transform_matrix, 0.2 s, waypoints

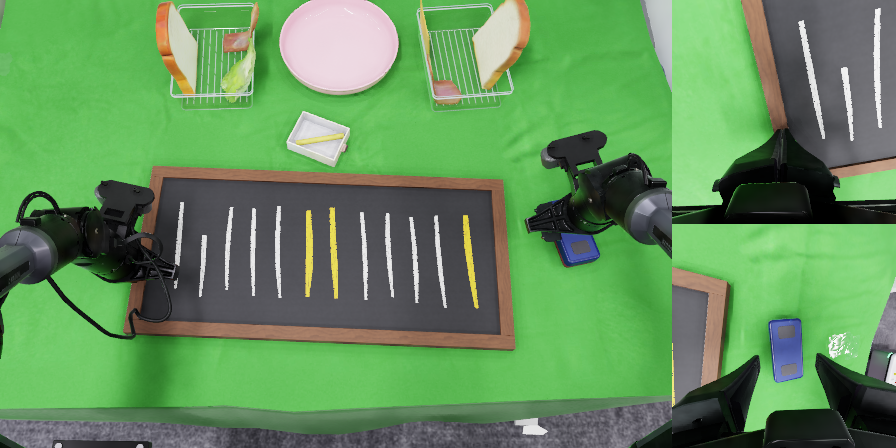R 358 -355 63, 23 -19 -95, 16 -96 23, 69. L 300 289 28, 15 -3 -99, -24 -97 -1, 0. Camera 13 6 871, 39 -1 -92, -1 -100 1
right matrix: 0.960 0.157 0.233 0.358 0.204 -0.960 -0.192 -0.355 0.194 0.232 -0.953 0.063; gripper: 0.069
left matrix: 0.961 -0.237 0.145 0.300 -0.235 -0.972 -0.029 0.289 0.148 -0.006 -0.989 0.028; gripper: 0.000

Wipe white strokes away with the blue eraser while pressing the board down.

right matrix: 0.959 0.170 0.227 0.358 0.205 -0.968 -0.142 -0.358 0.196 0.183 -0.963 0.063; gripper: 0.080
left matrix: 0.963 -0.234 0.134 0.297 -0.232 -0.972 -0.033 0.290 0.138 0.000 -0.990 0.024
